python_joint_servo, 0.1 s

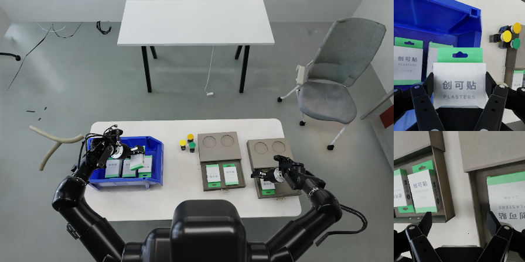R joints 73 -53 -26 64 -51 39 19, 380 -337 91, 21 40 -89, -9 -90 -42, 81. L joints -91 46 25 -59 22 -51 12, 466 290 205, 27 -35 -90, 14 -91 40, 72. Camera 1 8 1275, 49 -2 -87, -1 -100 1
right.servo_j([1.281, -0.919, -0.458, 1.110, -0.896, 0.683, 0.325])
right.gripper.move(0.081)
left.servo_j([-1.585, 0.797, 0.432, -1.028, 0.388, -0.892, 0.213])
left.gripper.move(0.072)

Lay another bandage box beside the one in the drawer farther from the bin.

right.servo_j([1.283, -0.929, -0.440, 1.120, -0.826, 0.743, 0.354])
left.servo_j([-1.603, 0.815, 0.426, -1.077, 0.262, -0.892, 0.253])
left.gripper.move(0.067)
